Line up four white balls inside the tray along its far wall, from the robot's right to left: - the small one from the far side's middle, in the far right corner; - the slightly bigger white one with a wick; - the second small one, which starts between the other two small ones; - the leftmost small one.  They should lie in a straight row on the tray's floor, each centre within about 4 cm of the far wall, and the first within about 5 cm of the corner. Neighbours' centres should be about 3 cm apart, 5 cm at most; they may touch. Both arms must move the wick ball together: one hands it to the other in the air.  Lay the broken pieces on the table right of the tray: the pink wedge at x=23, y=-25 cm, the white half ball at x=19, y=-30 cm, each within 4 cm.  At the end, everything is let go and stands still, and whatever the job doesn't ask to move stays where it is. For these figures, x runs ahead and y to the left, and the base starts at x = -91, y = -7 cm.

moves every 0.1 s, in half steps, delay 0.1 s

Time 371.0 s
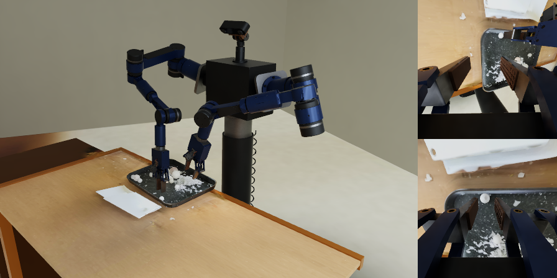C520 R443695619499599488435508575028 L478666602474592529438461568049 E500547

hold
hold
hold
R500510500500498500515
R503516500500498500515
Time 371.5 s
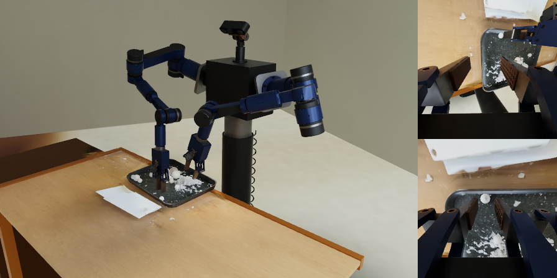C520 R443695618498599488434508575030 L478666602474592529438461568049 E500547

R503516500500500500510
R503516500
R501516498
R501514498
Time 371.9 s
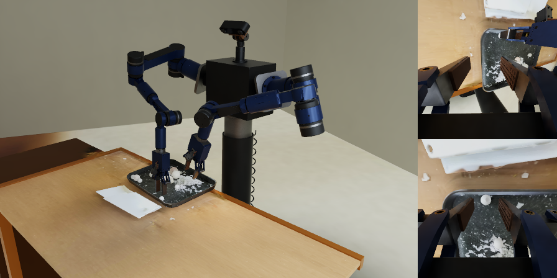C520 R443698618498599488434508575042 L478666602474592529438461568049 E500547

R503512500
R503510500
R500510500
R500510500
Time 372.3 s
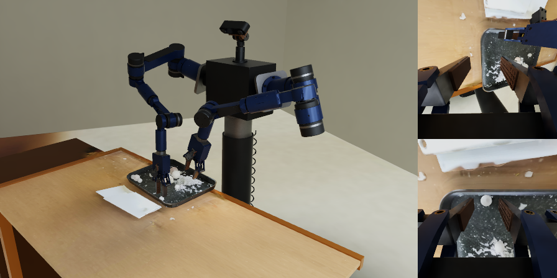C520 R444700618498599488434508575042 L478666602474592529438461568049 E500547

R503508500
R503506500
R500506500
R500506500
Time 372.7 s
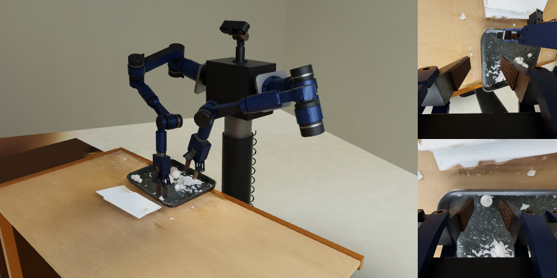C520 R444701618498599488434508575042 L478666602474592529438461568049 E500547

R500506500500498500500
R500506500
R501506498
R501506498
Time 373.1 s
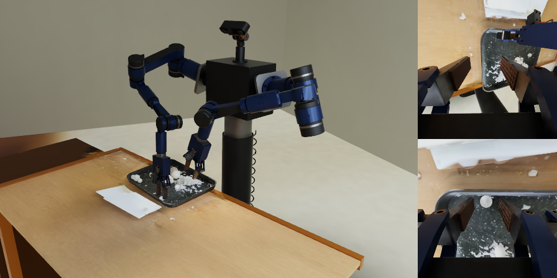C520 R444702618498599488433508574042 L478666602474592529438461568049 E500547

R500506500
R500506500
R502506501
R502504501
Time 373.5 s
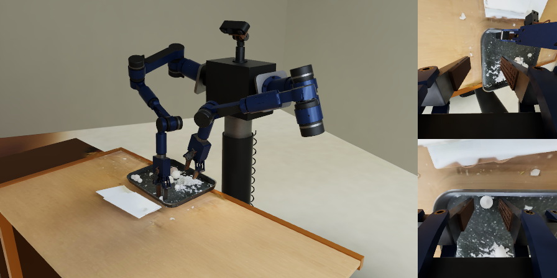C520 R444704617498599488433508574042 L478666602474592529438461568049 E500547

R500506500
R501506498
hold
hold
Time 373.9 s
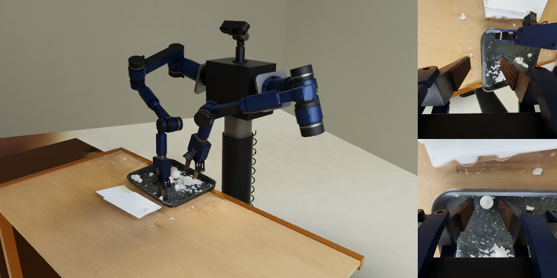C520 R444704617499599488433508574042 L478666602474592529438461568049 E500547

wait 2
R500502500500500500494
R500500500500500500494
R500500500500500500488
R500500500500500500488
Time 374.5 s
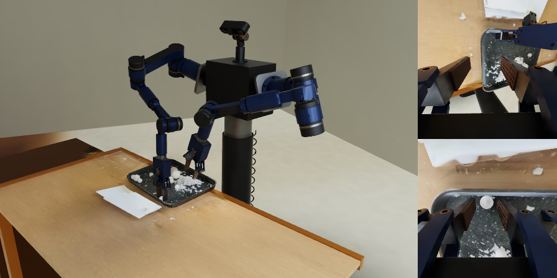C520 R444705617499599487433508574035 L478666602474592529438461568049 E500547

R500500500500500500488
R500502500500500500488
R500502500500500500488
R500500500500500500489
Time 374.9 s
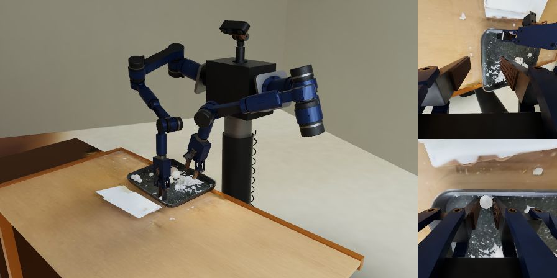C520 R444705617499599487433508574021 L478666602474592529438461568049 E500547

R500500500500500500494
R500502500500500500494
R500490500500500500494
R500476500500500500504
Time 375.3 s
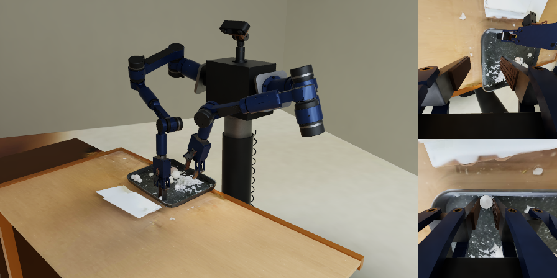C520 R445704617499599487433508574021 L478666602474592529438461568049 E500547

R500472500
R498472499
R498474499
R498474499
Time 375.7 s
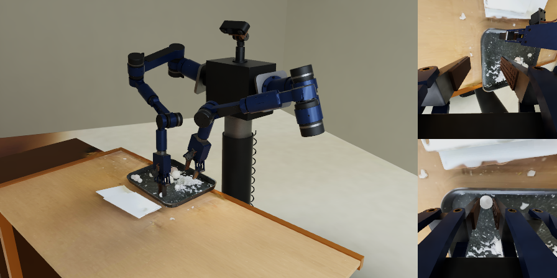C520 R445699617499599487433509574021 L478666602474592529438461568049 E500547

R498472499
R498478499
R498490499
hold
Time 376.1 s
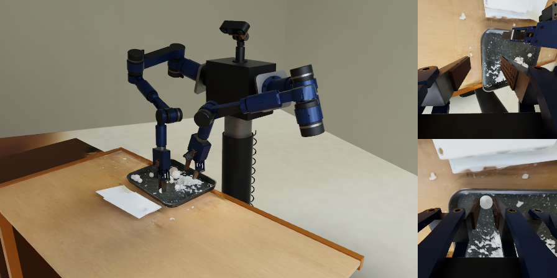C520 R445694617499599487433509574021 L478666602474592529438461568049 E500547

hold
hold
R499500502500502500500
R493502505501508498500
R487502512501516498500
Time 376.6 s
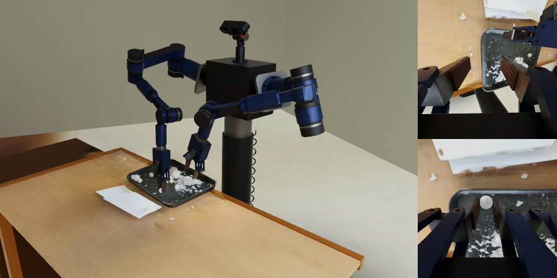C520 R444694618499599488434509575021 L478666602474592529438461568049 E500547

R479502518501526498500
R473502524501532496500
R469502529502536494500
R464502532504542495500
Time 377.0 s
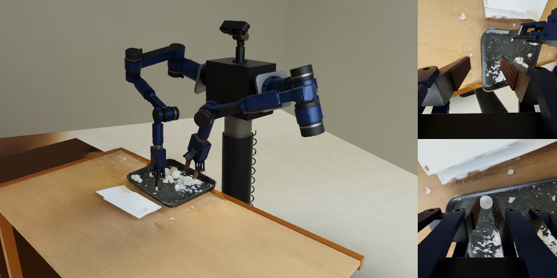C520 R440693622499599489452509587021 L478666602474592529438461568049 E500547

R463502536504546495500
R462502541502548494500
R460500542504550495500
R459500547504554495500
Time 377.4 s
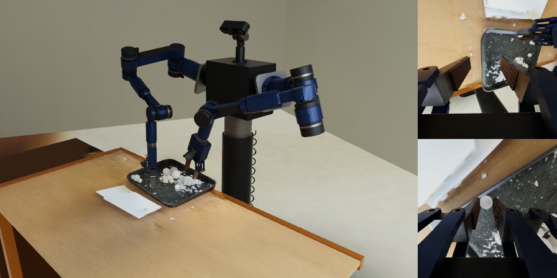C520 R432694630499600492487508599021 L478666602474592529438461568049 E500547

R461500548503554497500
R464500551504552498500
R466500548505552497500
R468500546504550495500
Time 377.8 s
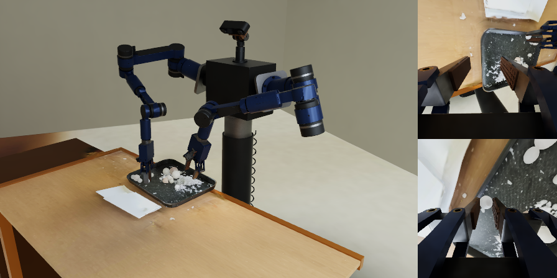C520 R424693640500600495529505596021 L478666602474592529438461568049 E500547

R470500546503546497500
R474498544503542500500
R478498540503538500500
R482500532504532498500
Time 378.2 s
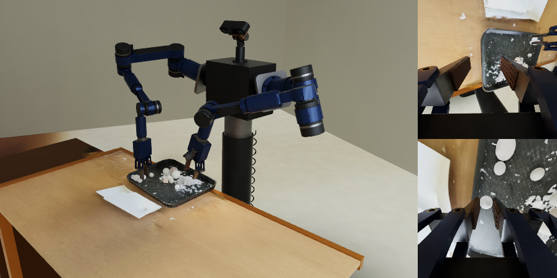C520 R419693650500600498560502580021 L478666602474592529438461568049 E500547

R486500525503526500500
R490500518500520500500
R494500510500510500500
R496500505
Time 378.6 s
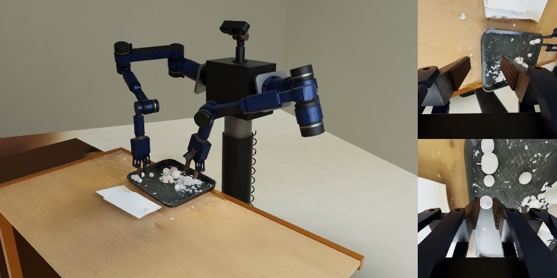C520 R416693655500600499574500567021 L478666602474592529438461568049 E500547

hold
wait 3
R500510500
R500518500
R502518501
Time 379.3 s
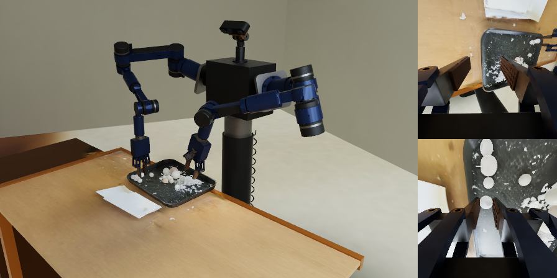C520 R415694656500600499574500567021 L478666602474592529438461568049 E500547

R502516501
R502514501
R500514500
R500512500
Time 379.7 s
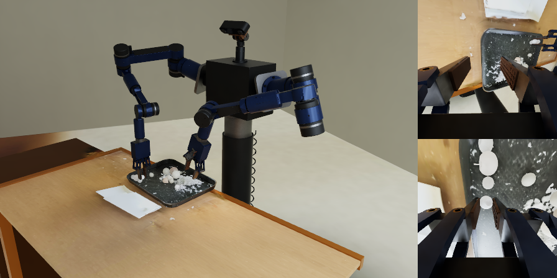C520 R416697656500600499574500567021 L478666602474592529438461568049 E500547

R502512501
R502510501
R502510501
R500508500
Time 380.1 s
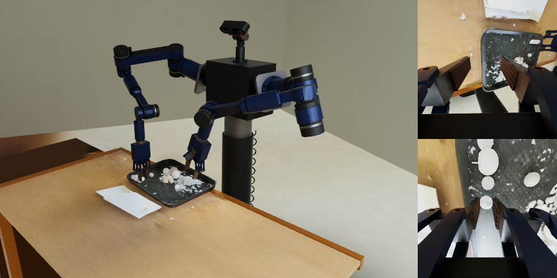C520 R416699656500600499574500567021 L478666602474592529438461568049 E500547

R500508500
R500506500
R500506500
R500506500
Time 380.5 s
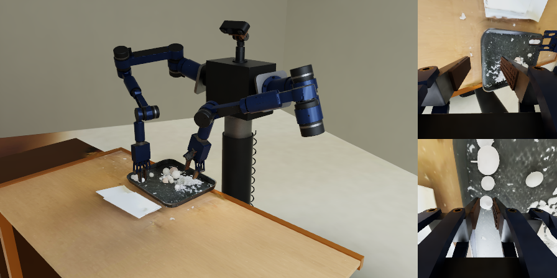C520 R416701656500600499574500567021 L478666602474592529438461568049 E500547

R500506500
R500506500
R500506500
R500506500
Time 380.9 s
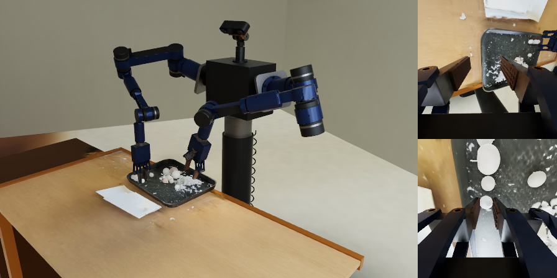C520 R416702656500600499574500567021 L478666602474592529438461568049 E500547

R502504501
R502504501
R500506500
R500506500
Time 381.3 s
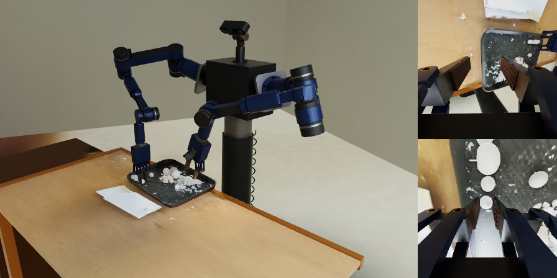C520 R416703656500600499574500567021 L478666602474592529438461568049 E500547

R500506500
hold
hold
hold
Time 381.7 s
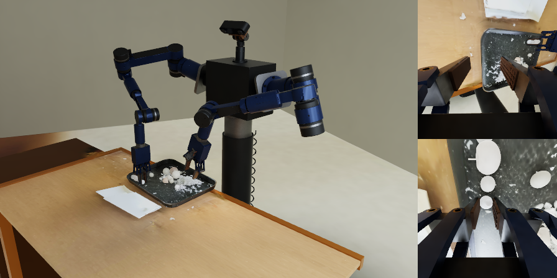C520 R416704656500600499575500567021 L478666602474592529438461568049 E500547

hold
R500500500500500500514
R500500500500500500508
hold
hold
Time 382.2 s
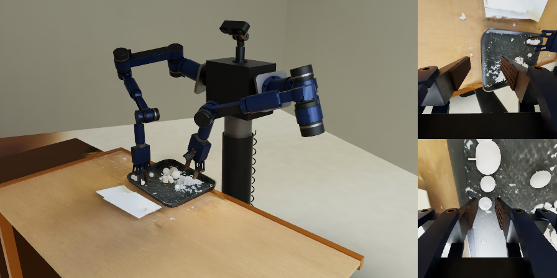C520 R416704656500600499575500567029 L478666602474592529438461568049 E500547

hold
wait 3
R500490500
R500476500
R498472499
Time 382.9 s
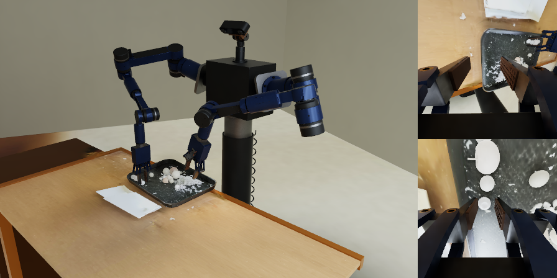C520 R416703656501600499574500567029 L478666602474592529438461568049 E500547

R498474499
R498474499
R500472500
R500472500
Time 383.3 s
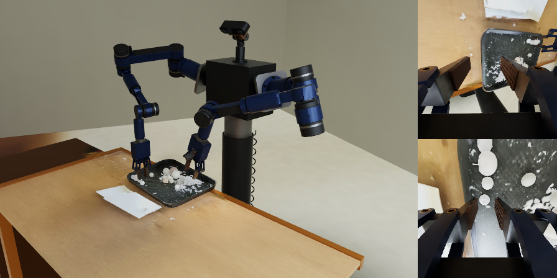C520 R416697656501600499574500567029 L478666602474592529438461568049 E500547

R498476499
R498488499
hold
hold
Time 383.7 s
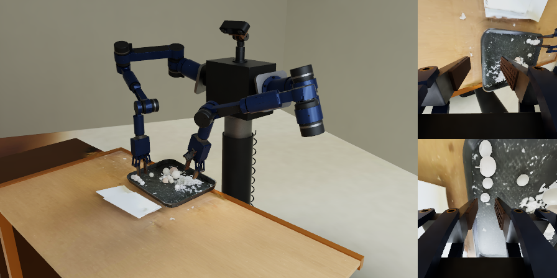C520 R416693656501600499574500567029 L478666602474592529438461568049 E500547

hold
R503500500500502500500
R507500501500506500500
R513500501501512498500
R520498502501516498500
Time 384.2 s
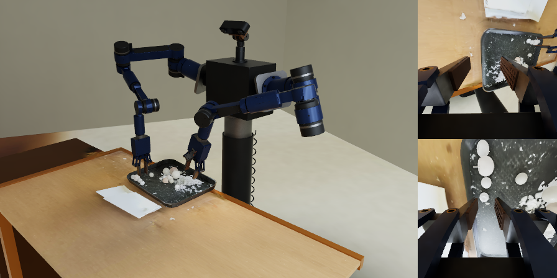C520 R417692656501600500577500564029 L478666602474592529438461568049 E500547

R526498504500520500500
R530500505500524500500
R533498505500528500500
R537498506502532501500
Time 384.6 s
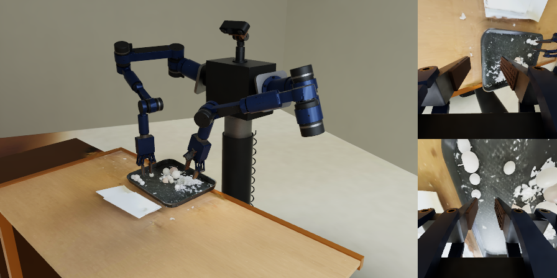C520 R422692657501600500587499549029 L478666602474592529438461568049 E500547

R542498507502532501500
R543496509500534500500
R540496509500536500500
R540496509500536500500
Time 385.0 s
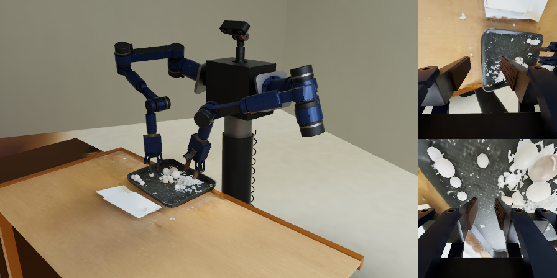C520 R431691659501600500597499523029 L478666602474592529438461568049 E500547

R542494510500534500500
R540494512500534500500
R538496512500534500500
R536496510500532500500
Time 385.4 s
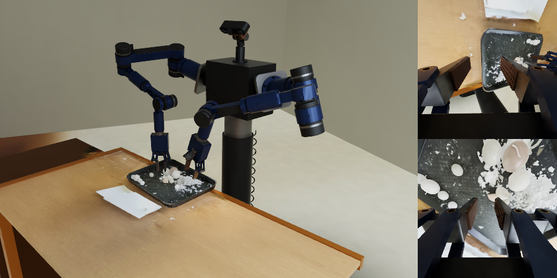C520 R440690661501600500600499494029 L478666602474592529438461568049 E500547

R532496509497528500500
R529496509497524500500
R523496510500520500500
R517498507500518500500
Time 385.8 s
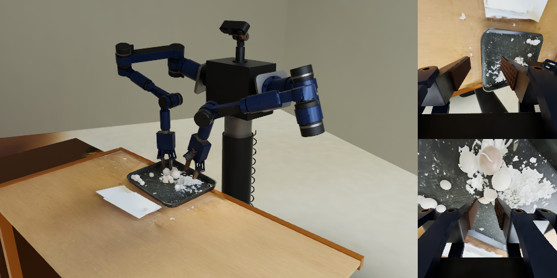C520 R446688663500600499596499473029 L478666602474592529438461568049 E500547

R514498505500512500500
R509500502500506500500
hold
hold
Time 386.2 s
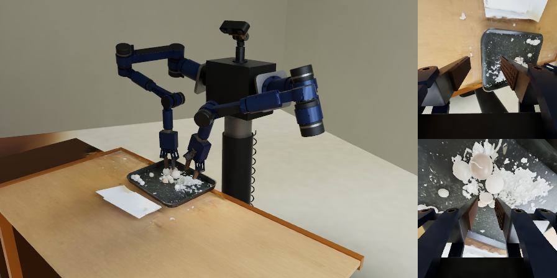C520 R449688664500600499594499465029 L478666602474592529438461568049 E500547

hold
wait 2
R500510503500508500528
R500520503500514500528
R502522504500514500519
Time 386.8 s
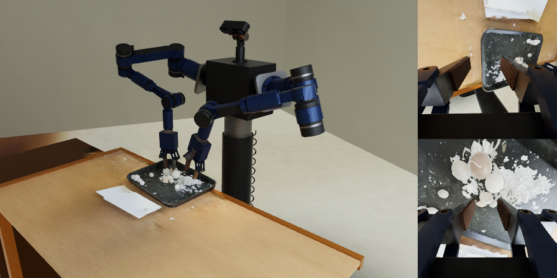C520 R449689664500600499592500462045 L478666602474592529438461568049 E500547

R503520503500512500500
R502514501501508498500
R502512501
R500514500
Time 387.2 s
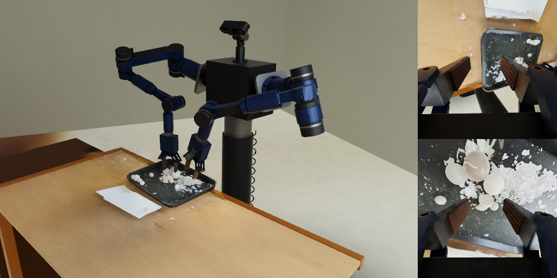C520 R449693665500600499589500455056 L478666602474592529438461568049 E500547

R502514501500502500500
R502512501
R500512500
R500512500
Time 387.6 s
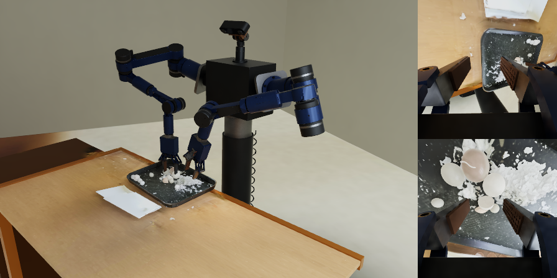C520 R449695665500600499589500454056 L478666602474592529438461568049 E500547

R502510501500502500500
R499508502
R500508500
R500508500
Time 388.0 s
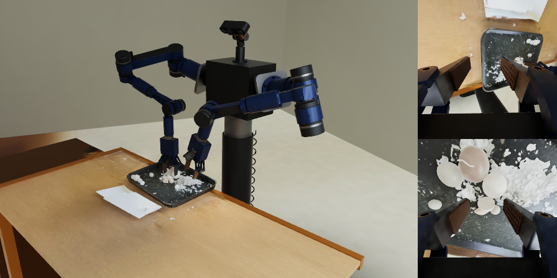C520 R449697665500600499588500453056 L478666602474592529438461568049 E500547

R502508501
R502506501
R500506500500502500500
R500506500
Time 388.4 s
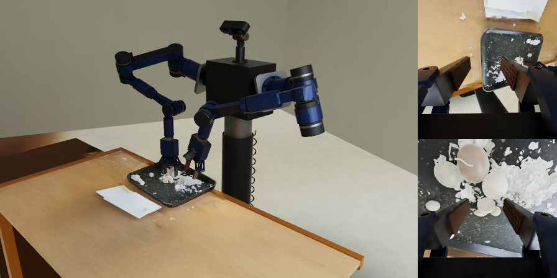C520 R449698665500600499588500453056 L478666602474592529438461568049 E500547

R500506500
R500506500
R500504500
R500504500
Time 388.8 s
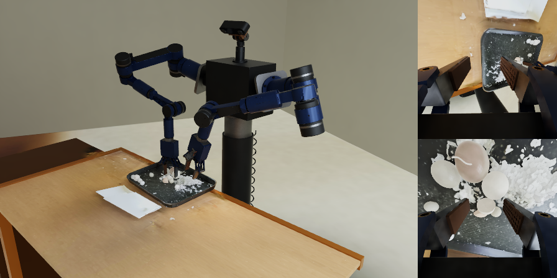C520 R449699665500600499588500452056 L478666602474592529438461568049 E500547

R500506500
R502506501
R502506501500502500500
R500504500
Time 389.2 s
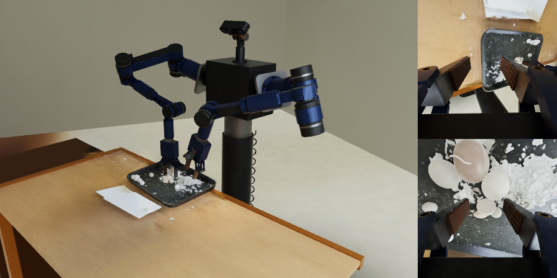C520 R449700665500600499588500452056 L478666602474592529438461568049 E500547

hold
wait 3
R500502500500500500494
R500502500500500500494
R500500500500500500488
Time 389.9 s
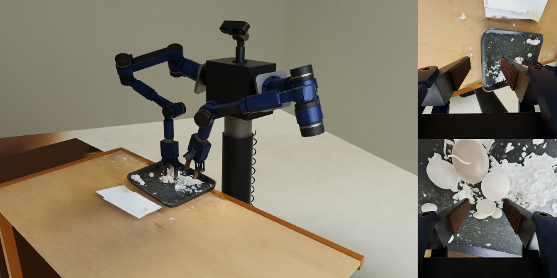C520 R449701665500600499587500451053 L478666602474592529438461568049 E500547

R500500500500500500488
R500502500500500500488
R500502500500500500488
R500500500500500500488
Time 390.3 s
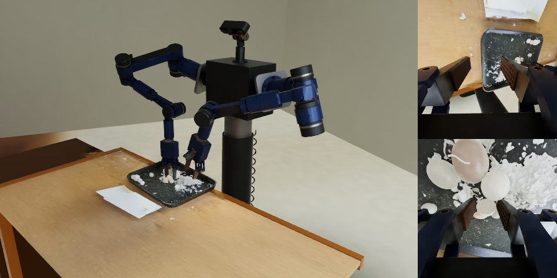C520 R449701665500600499587500451035 L478666602474592529438461568049 E500547

R500500500500500500488
R500500500500500500488
R500500500500500500494
R500502500500500500494
